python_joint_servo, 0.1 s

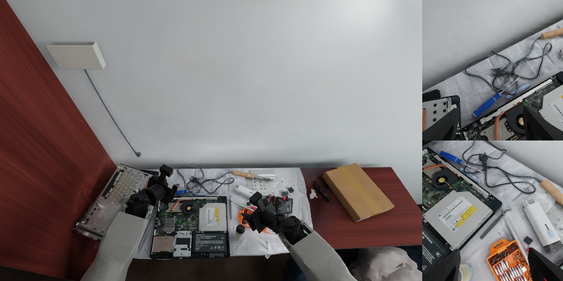R joints 10 -25 24 95 -6 -25 17, 471 -96 186, 58 49 -65, 66 -75 1, 65. L joints -8 21 -9 -95 2 29 20, 560 222 244, 72 -32 -62, -47 -88 -10, 63. Torso joints -30. Base. Camera 159 60 1010, 63 0 -78, 0 -100 0
right.servo_j([0.176, -0.430, 0.422, 1.666, -0.100, -0.434, 0.297])
right.gripper.move(0.065)
left.servo_j([-0.140, 0.371, -0.153, -1.663, 0.027, 0.506, 0.347])
left.gripper.move(0.063)
torso.move(-0.030)
base.move(0.000, 0.000, 0.000)

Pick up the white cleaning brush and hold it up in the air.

right.servo_j([0.123, -0.450, 0.452, 1.626, -0.103, -0.476, 0.373])
right.gripper.move(0.059)
left.servo_j([-0.135, 0.394, -0.178, -1.649, 0.027, 0.467, 0.395])
left.gripper.move(0.064)
